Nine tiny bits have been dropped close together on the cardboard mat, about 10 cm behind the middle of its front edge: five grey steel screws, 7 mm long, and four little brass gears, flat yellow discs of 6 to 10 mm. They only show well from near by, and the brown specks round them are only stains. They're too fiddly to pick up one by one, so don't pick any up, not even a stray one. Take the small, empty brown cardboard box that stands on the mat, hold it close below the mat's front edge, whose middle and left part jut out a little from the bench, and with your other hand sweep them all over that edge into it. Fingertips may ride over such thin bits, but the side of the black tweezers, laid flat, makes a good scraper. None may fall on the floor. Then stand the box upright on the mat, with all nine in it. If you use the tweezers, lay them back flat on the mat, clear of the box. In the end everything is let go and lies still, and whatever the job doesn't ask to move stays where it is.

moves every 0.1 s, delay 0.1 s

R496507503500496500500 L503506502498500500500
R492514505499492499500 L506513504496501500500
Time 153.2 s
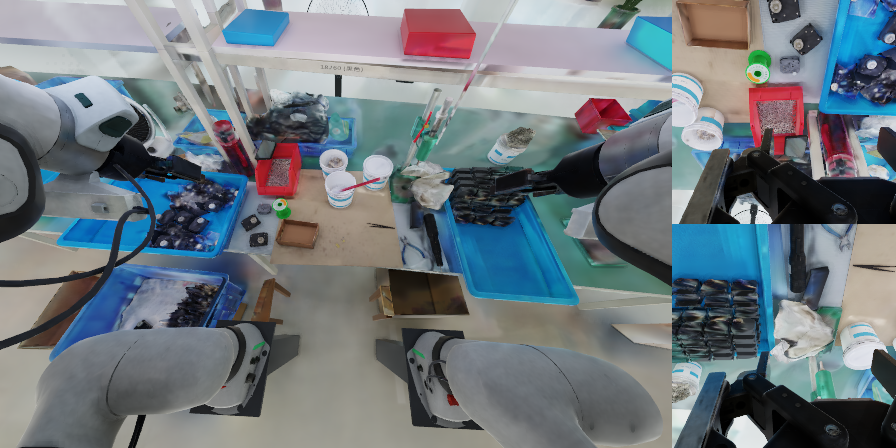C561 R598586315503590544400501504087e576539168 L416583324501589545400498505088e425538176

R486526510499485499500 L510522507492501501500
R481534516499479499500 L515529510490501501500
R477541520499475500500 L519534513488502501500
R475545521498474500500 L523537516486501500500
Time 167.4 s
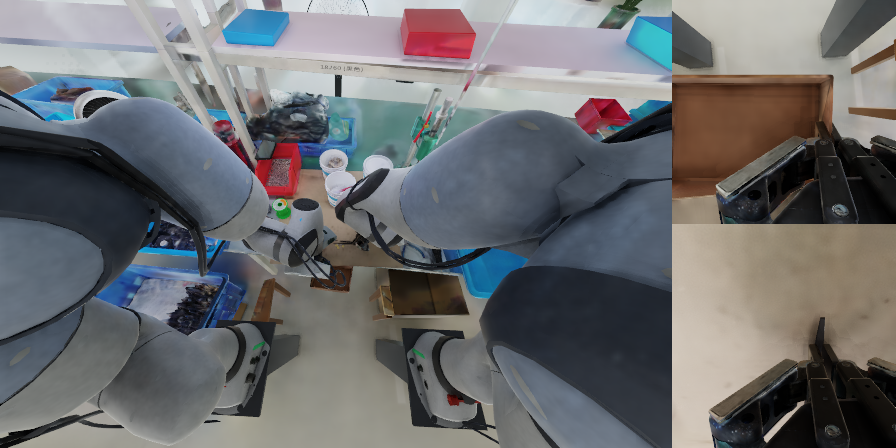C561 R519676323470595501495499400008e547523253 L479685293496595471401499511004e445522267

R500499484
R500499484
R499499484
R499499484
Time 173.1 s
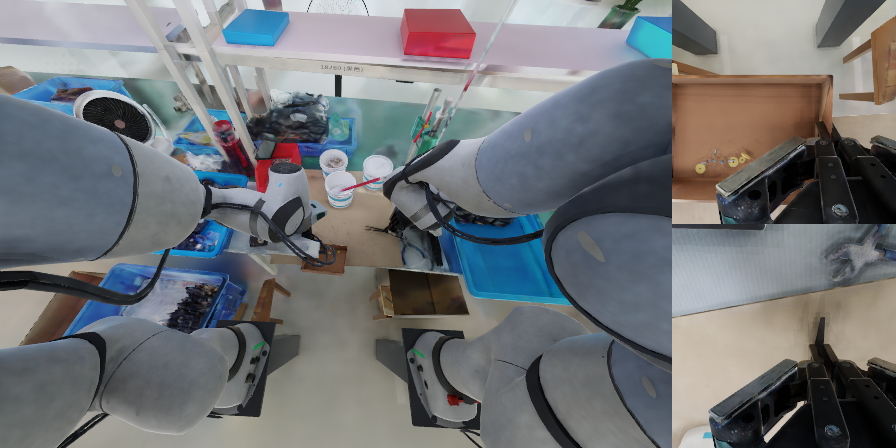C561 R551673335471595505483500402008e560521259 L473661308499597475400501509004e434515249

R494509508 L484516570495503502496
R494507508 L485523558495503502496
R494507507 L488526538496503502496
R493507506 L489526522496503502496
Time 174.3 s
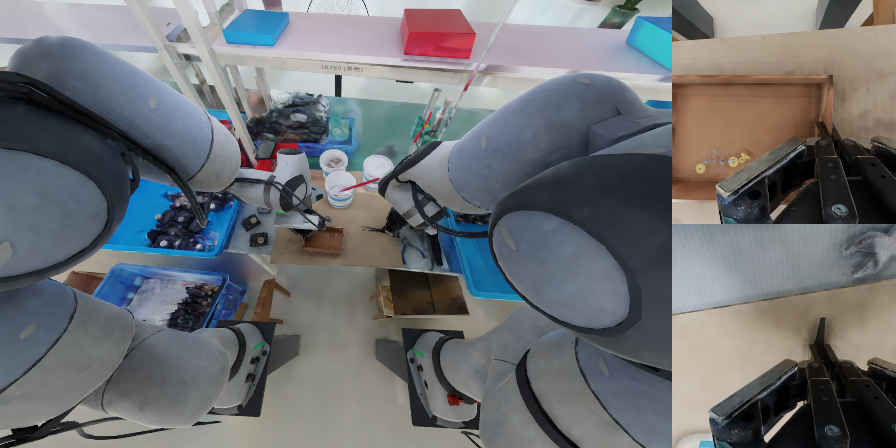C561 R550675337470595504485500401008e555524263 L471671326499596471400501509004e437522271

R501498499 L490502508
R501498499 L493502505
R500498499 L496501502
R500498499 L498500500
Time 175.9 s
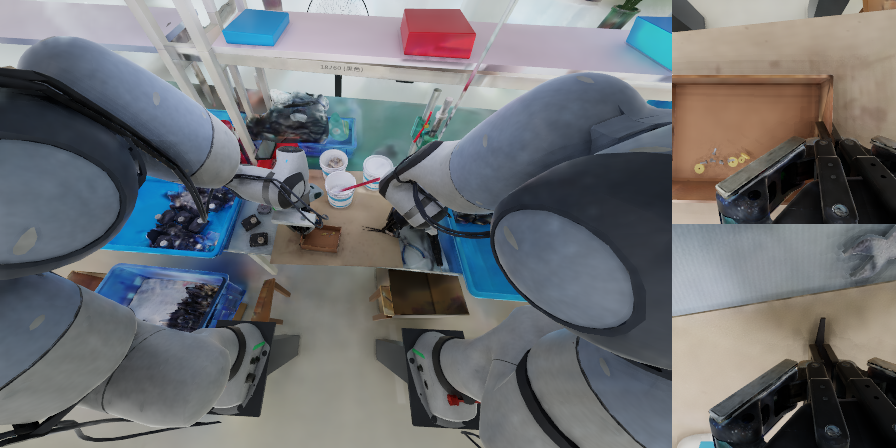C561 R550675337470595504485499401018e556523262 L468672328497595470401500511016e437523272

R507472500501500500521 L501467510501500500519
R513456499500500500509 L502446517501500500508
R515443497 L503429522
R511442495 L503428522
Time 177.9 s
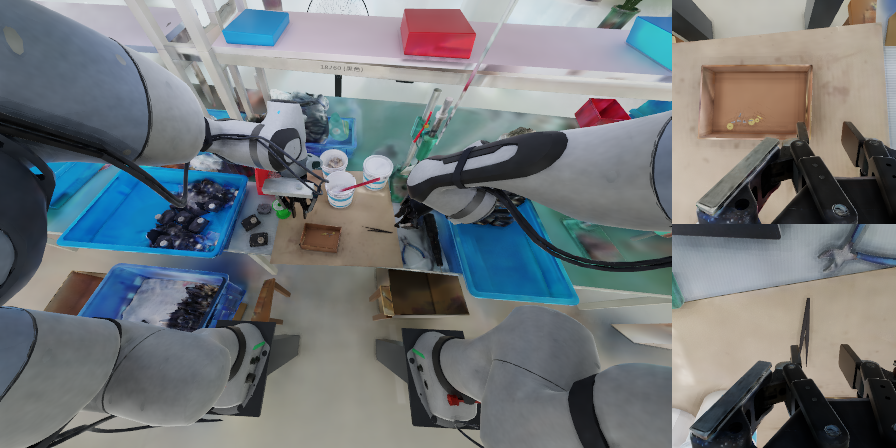C561 R557653336470595505484500401039e583514244 L469646336496595470401500511036e434517261

hold
hold
hold
hold
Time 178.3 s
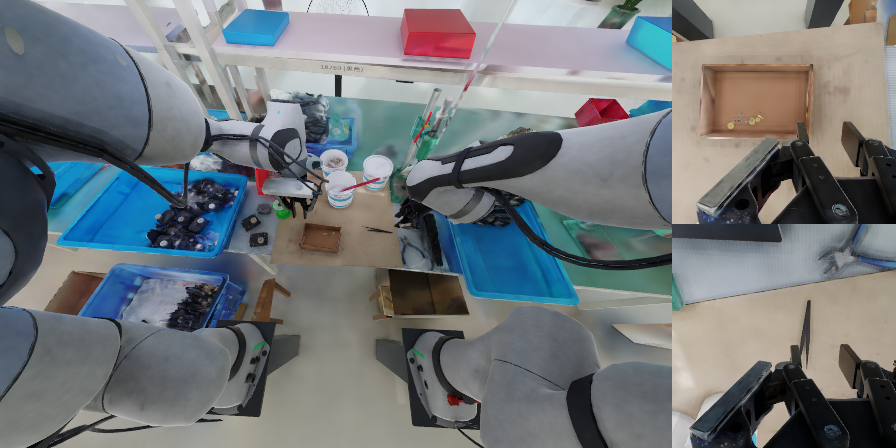C561 R557654336470595505484500401039e582514245 L469646336497595470401500511036e434517261

hold
hold
hold
hold
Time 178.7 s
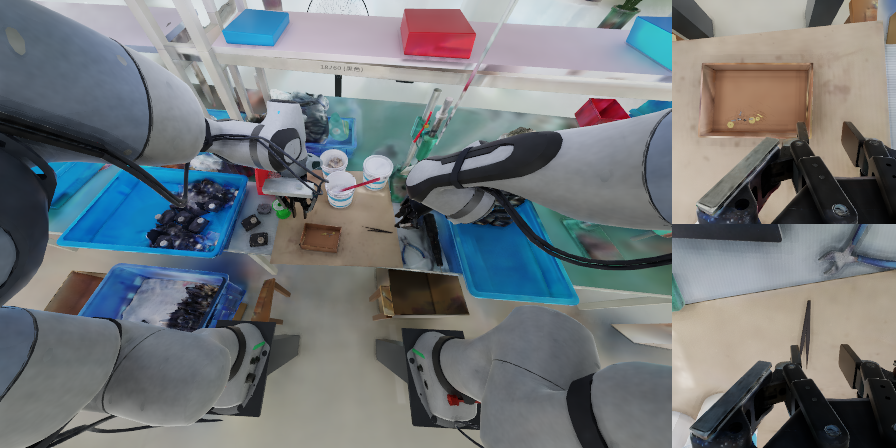C561 R557654336470595505484500401039e582514245 L469646336497595470401500511036e434518262

hold
hold
hold
hold
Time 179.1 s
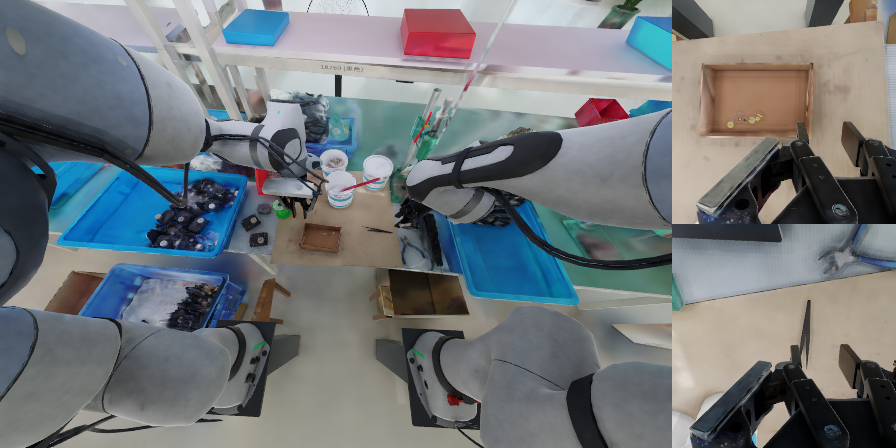C561 R557654336470595505484500401039e582514245 L469646336497595470401500511036e434518262

hold
hold
hold
hold
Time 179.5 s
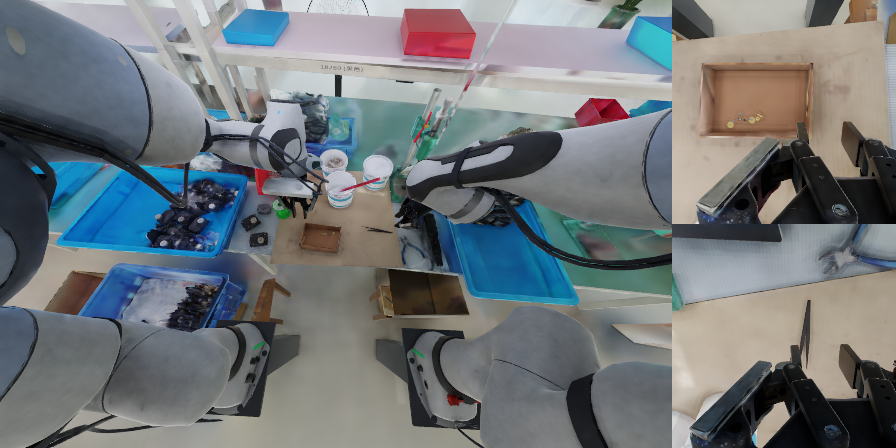C561 R557654336470595505484500401039e582514245 L469646336497595470401500511036e434518262

done
